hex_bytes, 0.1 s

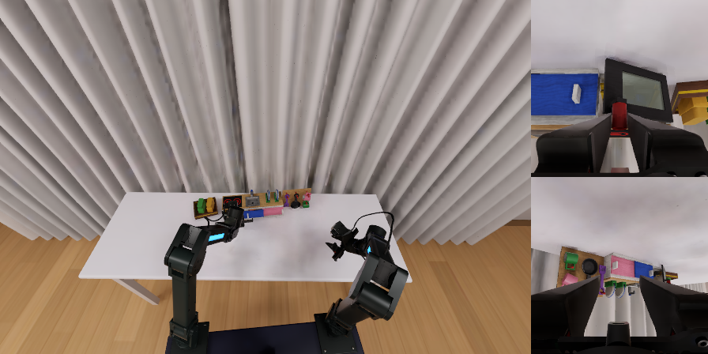R 278 863 426, -53 66 53, -71 0 -70, 42. L -151 921 572, -6 70 71, -100 0 -9, 15. Camera 1016, 0 73 68, 100 0 0

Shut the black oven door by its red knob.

8008008008008008007C47ED7F3813800800800E56
